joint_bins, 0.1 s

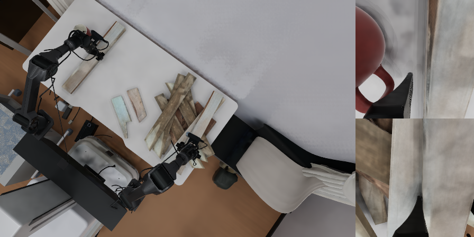R joints -18 127 -64 0 30 -24, 336 -409 72, -1 -1 -100, 13 -99 1, 65. L joints 9 150 -110 2 53 7, 472 369 40, -2 1 -100, -2 -100 -1, 94. Camera 356 -325 1443, 7 5 -100, 59 -81 0

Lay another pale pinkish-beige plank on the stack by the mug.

128 124 128 128 131 128 62 123 119 139 128 125 121 243
